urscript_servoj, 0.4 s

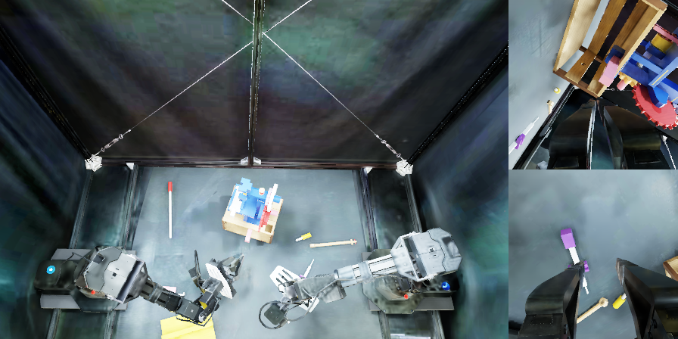R joints 11 5 26 -13 58 -31, -26 -127 72, 18 4 -98, 64 76 14, 31. L joints -20 26 32 92 72 92, 59 28 87, 82 -52 -25, 45 32 83, 0. Camera -214 21 1231, 45 -3 -89, 0 -100 3
servoj([0.1928, 0.0937, 0.4532, -0.2199, 1.0192, -0.5352]) # right
rq_move(121) # right
servoj([-0.3465, 0.4615, 0.5618, 1.6116, 1.2521, 1.6118]) # left
rq_move(255) # left

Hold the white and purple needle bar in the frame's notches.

servoj([0.2815, 0.2115, 0.3682, -0.1824, 1.1814, -0.6421]) # right
rq_move(116) # right
